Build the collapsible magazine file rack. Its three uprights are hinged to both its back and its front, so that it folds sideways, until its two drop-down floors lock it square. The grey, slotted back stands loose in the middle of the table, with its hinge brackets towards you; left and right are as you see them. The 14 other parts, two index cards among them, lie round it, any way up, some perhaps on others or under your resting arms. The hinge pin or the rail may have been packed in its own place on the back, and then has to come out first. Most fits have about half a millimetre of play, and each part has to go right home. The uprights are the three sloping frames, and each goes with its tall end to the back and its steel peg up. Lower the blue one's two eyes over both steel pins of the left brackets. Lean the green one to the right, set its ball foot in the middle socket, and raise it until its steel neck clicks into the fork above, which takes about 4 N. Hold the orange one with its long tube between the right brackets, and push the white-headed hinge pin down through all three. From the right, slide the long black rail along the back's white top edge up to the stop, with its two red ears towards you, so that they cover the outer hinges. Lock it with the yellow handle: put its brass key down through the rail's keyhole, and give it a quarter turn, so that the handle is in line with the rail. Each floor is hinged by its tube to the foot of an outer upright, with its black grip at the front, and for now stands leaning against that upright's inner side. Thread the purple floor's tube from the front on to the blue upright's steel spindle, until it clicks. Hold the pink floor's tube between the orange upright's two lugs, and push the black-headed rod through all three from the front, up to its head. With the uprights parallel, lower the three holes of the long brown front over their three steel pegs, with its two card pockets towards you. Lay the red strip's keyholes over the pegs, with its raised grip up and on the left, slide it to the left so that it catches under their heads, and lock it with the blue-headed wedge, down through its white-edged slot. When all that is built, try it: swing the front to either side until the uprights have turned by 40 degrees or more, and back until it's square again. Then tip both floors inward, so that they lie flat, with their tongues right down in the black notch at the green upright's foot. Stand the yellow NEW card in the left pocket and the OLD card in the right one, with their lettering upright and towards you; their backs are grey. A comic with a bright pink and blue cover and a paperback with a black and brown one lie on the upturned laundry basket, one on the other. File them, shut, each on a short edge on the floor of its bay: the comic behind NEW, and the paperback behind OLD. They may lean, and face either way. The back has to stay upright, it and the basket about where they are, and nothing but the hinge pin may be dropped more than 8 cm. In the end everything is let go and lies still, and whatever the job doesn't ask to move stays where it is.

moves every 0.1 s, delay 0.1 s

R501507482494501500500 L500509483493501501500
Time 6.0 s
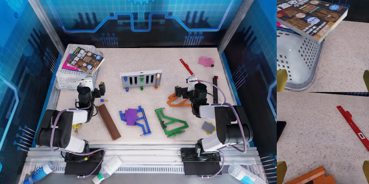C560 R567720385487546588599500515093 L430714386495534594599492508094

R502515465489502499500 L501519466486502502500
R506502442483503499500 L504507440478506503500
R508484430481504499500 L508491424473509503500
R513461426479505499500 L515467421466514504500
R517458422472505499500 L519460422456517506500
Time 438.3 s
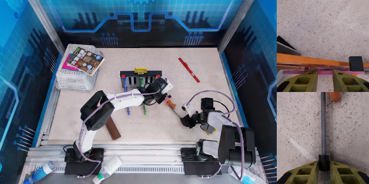C560 R561738338452584526577527558012 L532720373547573550562513422018

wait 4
L502500498
L504500496
L505501494499499499490
L506501492
L504501495498499498490
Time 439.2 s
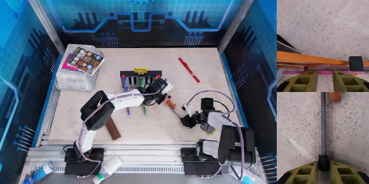C560 R561738338452584526577527558012 L532721373547573549562513422018

L503502497497499497490
L502503498496499497490
L502503498495500496490
L501503498494500496490
L499504500494499496490
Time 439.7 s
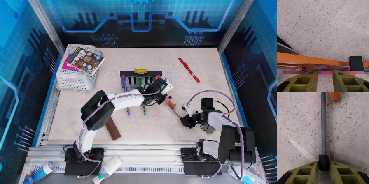C560 R561738338452584526577527558012 L532721372549573547562509422018

L498504501494499496490
L498504502495499496490
L498504502495499496490
L498503503495499496490
L498502502496499497490
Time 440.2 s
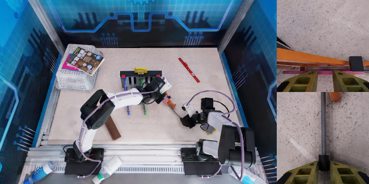C560 R561738338452584526577527558012 L531722373552574544561503421018

L499501501497499498490
L499501501498498498490
hold
hold
hold
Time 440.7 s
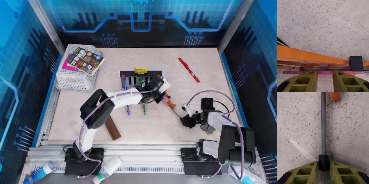C560 R561738338452584526577527558012 L531723373553574543562502421018

hold
hold
hold
hold
hold
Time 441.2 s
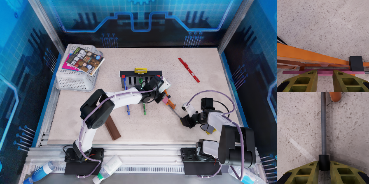C560 R561738338452584526577527558012 L531723374553574543563500422018

R499500502500500500508
R498500504
R497500505
R497500507
R498500508
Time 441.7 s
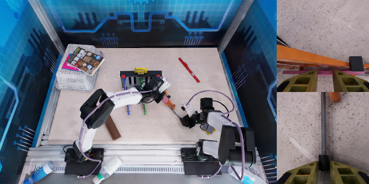C560 R560738338451584525577527558013 L531723374553574543563500422018

R499500509
R499500510
R498499512
R498499514
R500500500500500500500
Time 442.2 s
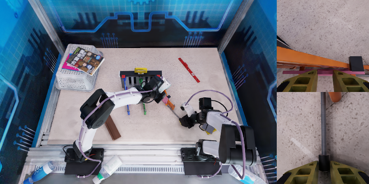C560 R559739338452585523577529557013 L531723374553574543563500422018

R500500500
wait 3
R501500501
R502499501
R502499502
R503499502502499500500
R503498502503499500500
R504498502503499500500
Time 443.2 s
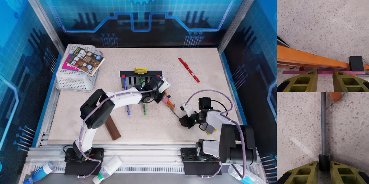C560 R560739338452585523577529557013 L531723374553574543563500422018

R503498502503499500500
R503499502503499500500
R501499502
R500499503
R500499503
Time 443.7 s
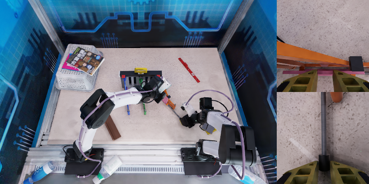C560 R560738338452584525577527557013 L531723374553574542563500422018

R499499504
R498499505
R498499506
R499499506
R499499506
R499499506
R499499506
R499499506
R499499506
R499499506
R500499504
R500499504
R500499503
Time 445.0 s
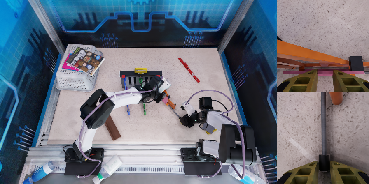C560 R560739339452584525577527558013 L531723374553574542563500422018

R500499503
R500499503
R500499503
R500498503
R500499503
R500499503
R500499503
R500498503
R500499503
R500499503
R500499503
R500498503
R500498503
R500498502
R500498502
R499498505
R499497508
R499496510
R498496510
R497496511
R496497511
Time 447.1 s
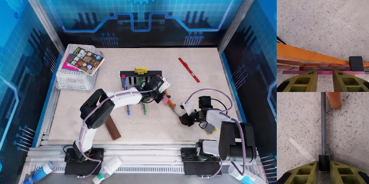C560 R559738341452584525577527558013 L531722374553573542563500422018

R496497511
R497497510
R497497510
R497498510
R497498510
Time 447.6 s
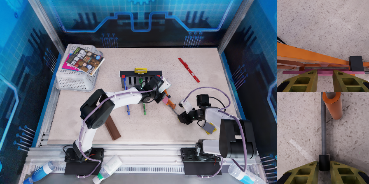C560 R557738343451584525576527558013 L531722374553573542563500422018

R497498510
R497498510
R497498510
R497498510
R497498510
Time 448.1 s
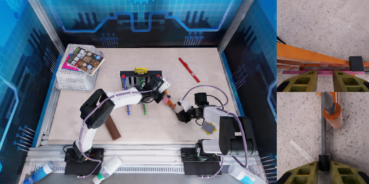C560 R555738346451584525576528558013 L531723374553573542563500422018

R497499510
R496499510
R496498510
R497498510
R497499510
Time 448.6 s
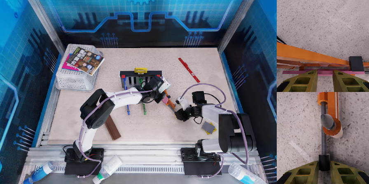C560 R554738348451584525577528558013 L531723374553574542563500422018

R496499510
R495499511
R495499511
R495498511
R495498511
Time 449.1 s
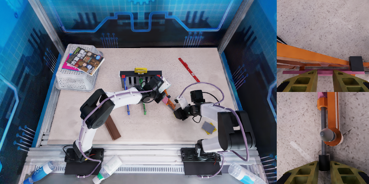C560 R552738349452584524577528558013 L531723374553574542563500422018

R494499511
R495498510
R500500500500500500500
hold
hold
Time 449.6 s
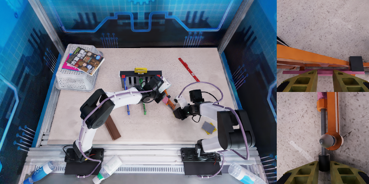C560 R552738350452585524577528557012 L531722374553573542563500422018

hold
R499499502
R498498503
R498497505502500501500
R497496506
R496495508
R496494509503500501500
R495493511503500502500
R495492512504500502500
R494491513504500502500
R493490515505499502500
R493490515505499502500
R494490514505500503500
R495490513505500503500
R495490513505500503500
R495490513505500503500
R495490513505500503500
R495490513505500503500
R495490513505500503500
R495490513505500503500
R495491512504500502500
R495493511504500502500 L500500500
R496494510504500502500 L500499500
R496496509503500501500
R496497508503500501500
R496499507
R497500505 L500498499
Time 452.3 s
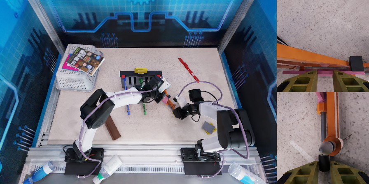C560 R551738350452585524578528557013 L531723374553574542563500422018

R497500505
R497500505
R497500505
R497500505
R497500505
R497500505
R497500505
R497500505
R498500505
R498500505 L500498500
R498500505 L500497500
R498500504 L500497500
R499500503 L500496500
L500496500
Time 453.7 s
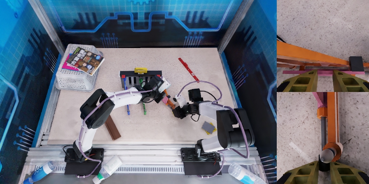C560 R550738351452584525577527558013 L531723374553574542564499423018

L500496500
L500496500
L500496500
L500496500
L500496500
L500496501
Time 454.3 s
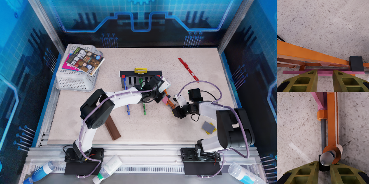C560 R550738352451584526577527558013 L531722374552574542564499423018

R501502499 L500496500
R501502499 L501497500
R501502499 L501497500
R501502498 L500497501
R501502498 L500497501
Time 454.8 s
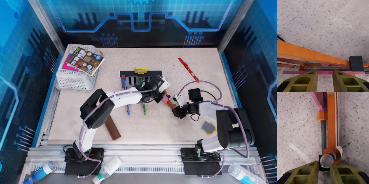C560 R550738352451583526577527558013 L531722374552574542564499423018

R501502498 L500497500
R502502498 L501497500
R502502497 L501497500
R502502497 L500497500
R502502497 L500497500
R502502497 L500497501
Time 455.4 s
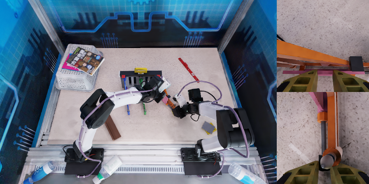C560 R550738352451583526577527558013 L531722374552574542564499423018

R502502497 L500497500
R501502497 L500497500
R501502497 L501497500
R501502497 L501497500
R502502497 L500497501
R502502497 L500497501
R502502497 L500497501
R501502497 L501497500
R501502497498500498514 L501497500
R501502497498500498512 L501498500
R502502495497500498507 L501497501
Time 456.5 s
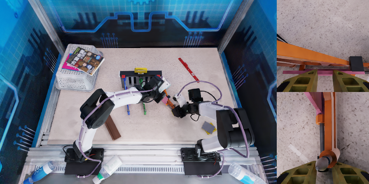C560 R550737353451582528577526558024 L530723374552575542564499423018

R502503493496499498500 L501497501
R506499486495498498500 L501497501
R509494478494497498500 L502497501
R513491473492501497500 L501497501
R518491469490504496500 L501497501
R521494469491516494500 L501497501
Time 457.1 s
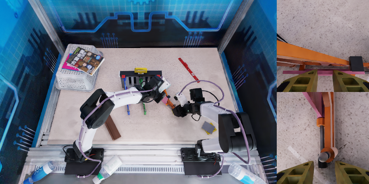C560 R552732353451581533579524557024 L530723374552575542564499423018

R525497470493527492500 L501497501
R527498471496541492500 L501497501
R529500474498550493500 L501498501
R524501479501556498500 L501498501
R523502485504560502500 L502498501
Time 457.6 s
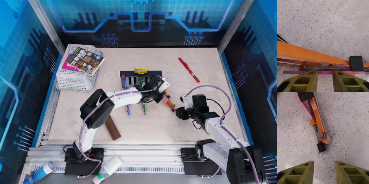C560 R554725346469576557595523521024 L530723374552575542563499423018

R520504490506560506476 L502497501
R519504495510559508476 L502498501
R517507500513555509491 L501498501
R514508504515552510500 L501498501
R516517507512543505500 L501498501
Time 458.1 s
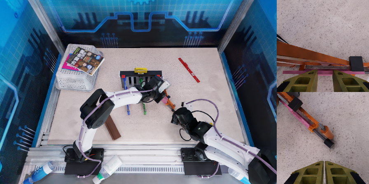C560 R548727343489569571591537479000 L530723374552575542563499423017

R516522508510534502500 L501498501
R517520510508523497500 L501498501
R515517510506514494500 L501498501
R514512509504509492500 L501498501
R515511508503506491500 L501498501
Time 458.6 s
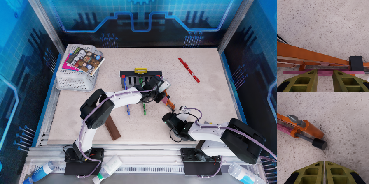C560 R546737345503568573581540458000 L530723374552575542563499422018

R516506505503505490500 L501498501
R518503503503505490500 L502498501
R520501501502505489500 L501498500
R522501500501504489500 L501498501
R523502498500504488500 L501498501
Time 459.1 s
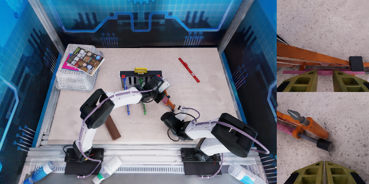C560 R545738347502567574580543459000 L530723374552574542563500422018

R523503498500504487500 L501498501
R522503497500504487500 L501498501
R522503497500504487500 L501498501
R522503497500504487500 L501498501
R522503497500504487500 L501498501
R522503497500504487500 L501498501
R521504496500503488500 L501498501
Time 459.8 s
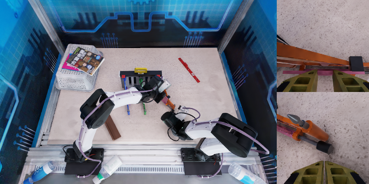C560 R546738347505566575580543458000 L530723374552574542563500422018

R519504496499503489500 L501498500
R516504496498502491500
R514505495498501491500
R513505495498501492500
R512504496498501493500
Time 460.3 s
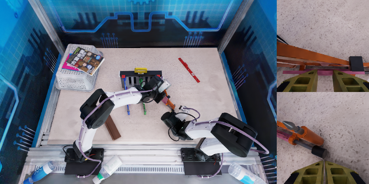C560 R548738347508565576581541457000 L530723374552574542563500422018

R511504496498501493500
R511504496498501493500
R511504496498501493500
R511504496498501493500
R511504496498501493500
R509503496498500494500
R506502497499500496500
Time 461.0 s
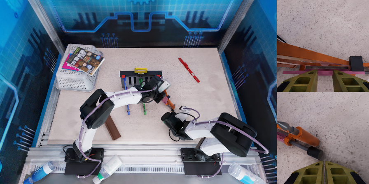C560 R549738347511565575582537456000 L530722374552574542563500422018

R504501498
R502501499
R502501499
R502501499
R500500501
R499500503501501500500
R498500505
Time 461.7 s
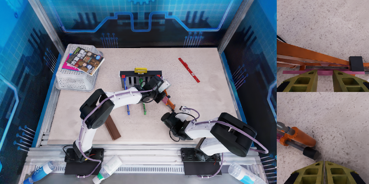C560 R550739346513566574583534456000 L530722374552574542563500422018

R496498506502502500500
R493496508503502501500
R491496509502501502500
R490496509502501503500
R489497508502500503500
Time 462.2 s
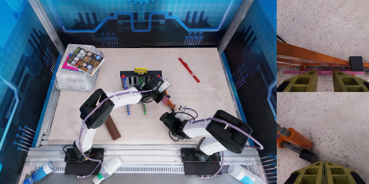C560 R550739347516565574584531455000 L530722374552574542563500422018

R488497509501500504500
R487497510501500504500
R486497510501499505500
R486497511501499505500
R486497511501499505500
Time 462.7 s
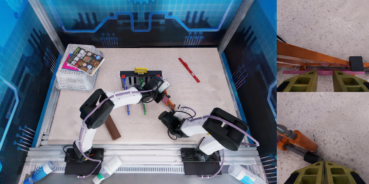C560 R549739349518564574583530454000 L531722374552574542563500422018

R485497511501499505500
R484497511501498505500
R484497511501498506500
R483497511500498506500
R483497512500498506500
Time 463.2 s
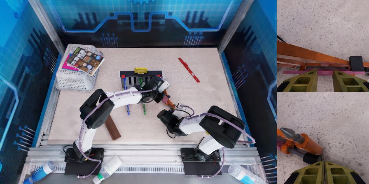C560 R548739351519564575583530453000 L531722374553574542563500422018

R482497512500498506500
R483497511500498506500
R482497511500498506500
R482497511500498506500
R483497510500498506500
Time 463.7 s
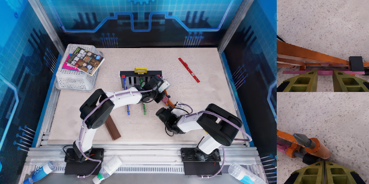C560 R546739354519564574583530453000 L531722374553574542563500422018

R484498510500498506500
R484498510500498506500
R483498511500498506500
R500500500500500500500
hold
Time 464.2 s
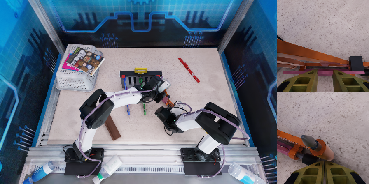C560 R546739355520564574583528453000 L531722374553574542563500422018

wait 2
R499500500
R498499499500499502500
R498499499
R497498499500498503500
R496498498500498504500
R496497498500498504500
R494497498500498505500
R493496499500497506500
R492496499500497506500
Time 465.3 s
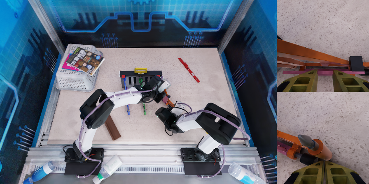C560 R547739354520564574583528453000 L531722374553574542563500422018

R491496499500497507500
R490496500500497507500
R490496501500497507500
R489496502500497506500
R489496504500497506500
